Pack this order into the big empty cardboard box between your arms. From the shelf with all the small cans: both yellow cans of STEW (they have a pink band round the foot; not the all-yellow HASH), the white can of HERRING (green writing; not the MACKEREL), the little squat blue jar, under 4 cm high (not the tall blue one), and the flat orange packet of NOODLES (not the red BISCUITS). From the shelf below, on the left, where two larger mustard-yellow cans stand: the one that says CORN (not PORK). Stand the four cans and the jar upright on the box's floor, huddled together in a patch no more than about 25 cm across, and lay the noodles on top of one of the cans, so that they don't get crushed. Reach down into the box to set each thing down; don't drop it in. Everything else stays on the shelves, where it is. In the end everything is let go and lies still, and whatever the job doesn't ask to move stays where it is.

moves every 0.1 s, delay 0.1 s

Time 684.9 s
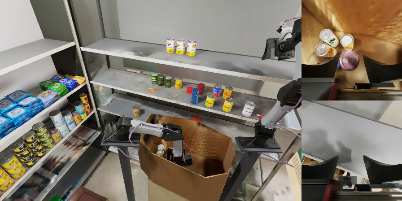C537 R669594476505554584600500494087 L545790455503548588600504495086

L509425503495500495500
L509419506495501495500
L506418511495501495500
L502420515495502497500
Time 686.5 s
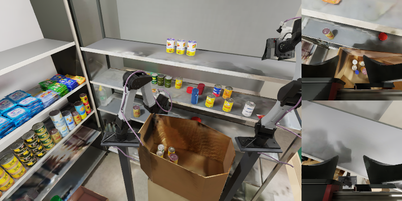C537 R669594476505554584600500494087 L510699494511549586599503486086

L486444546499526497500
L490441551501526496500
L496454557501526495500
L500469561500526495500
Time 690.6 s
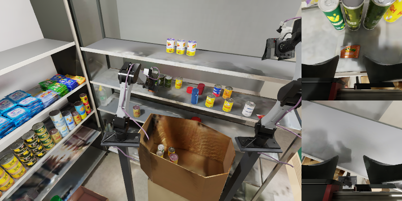C537 R669594476505554584600500494087 L501689545535557574588509452086

L512498509501512508500
L512501506502511505500
L507518494498508504500
L504532484495506502500
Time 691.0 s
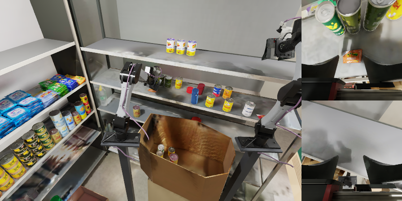C537 R669594476505554584600500494087 L502689549535560572582517446086

L504530484495505501500
L504527483495505500500
L501524487495504500500
L498521490495503500500
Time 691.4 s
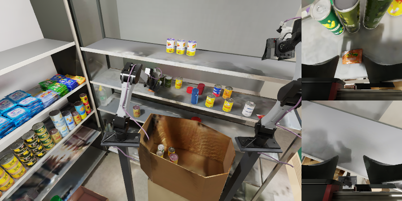C537 R669594476505554584600500494087 L502691550535559573582519445086

L496519493495503500500
L495516496496504500500
L492516497495502498500
L489517498494501497500
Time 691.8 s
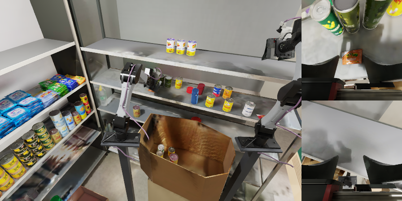C537 R669594476505554584600500494087 L502691550537558572581518444086

L487524493491498496500
L486530487489495494500
L489532484487493492500
L490534482486491490500
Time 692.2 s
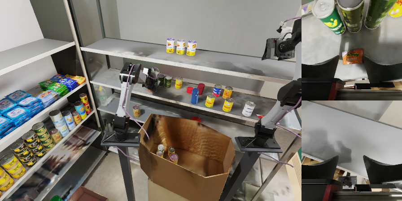C537 R669594476505554584600500494087 L500691551539558572582513445086

L493528485489492490500
L497522489491493492500
L498521489492496495500
L498520489493497497500
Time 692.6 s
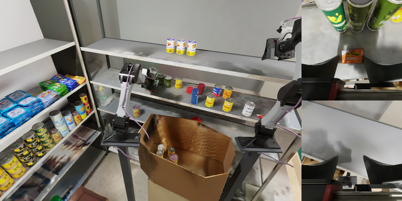C537 R669594476505554584600500494087 L499692550539557572587503451086

L498519489493499498500
L498519489494499498500
L498519489494499498500
L498519489494500499500
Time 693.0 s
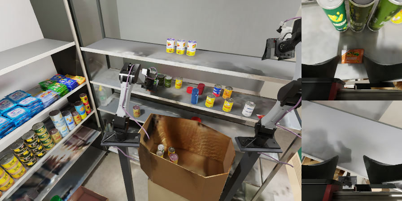C537 R669594476505554584600500494087 L499692550538557572588502452086

L498519489494500499500
L498519489494500499500
L498519489494500499500
L498519489494500499500
L498519489494500499500
L498519489494500499500
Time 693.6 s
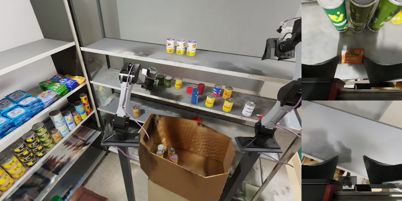C537 R669594476505554584600500494087 L499693550538557572588501453086

L498518490495500500500
L498517490495500501500
L498517490495500501500
L498517490495500501494
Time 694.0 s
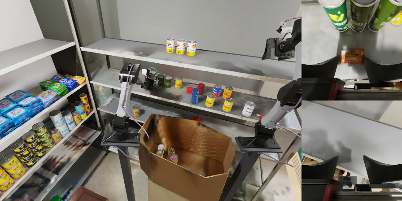C537 R669594476505554584600500494087 L499693550539557573588500453086

L498517490495500501494
L498517490495500501488
L498517490495501501488
L498517490495501501488
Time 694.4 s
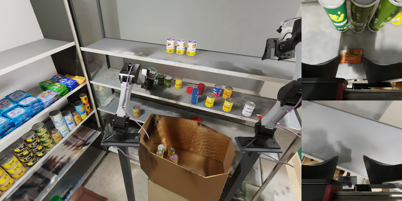C537 R669594476505554584600500494087 L499693550539557573588500453076

L498517490494501501488
L498517490494500501494
L498517490495500501494
L501477499504500498494
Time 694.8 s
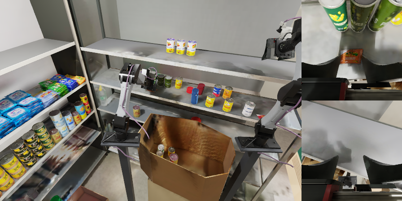C537 R669594476505554584600500494087 L499693550539557573588500453074

L503438507513500496504
L504434497515499495500
L505431489516499494500
L505434476515498493500
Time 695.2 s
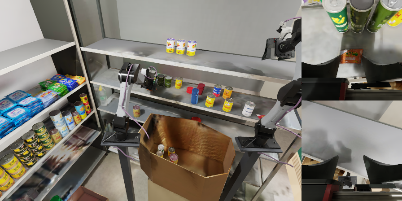C537 R669594476505554584600500494087 L499688549539553575588501453074

L504443467513497494500
L507450463511497494500
L510453464510497494500
L511456460509497494500
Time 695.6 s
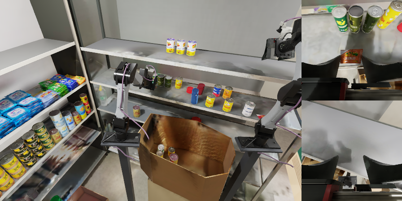C537 R669594476505554584600500494087 L498679538538546580590501456074

L512459456508496495500
L519466446507495495500
L524472439507493494500
L530496437503491495500
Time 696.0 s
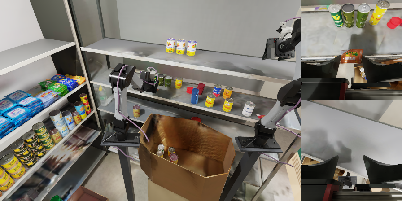C537 R669594476505554584600500494087 L501676521537544582591501459074

L532517440500489496500
L532533446498487497500
L531541450498485498500
L532544455498484497500
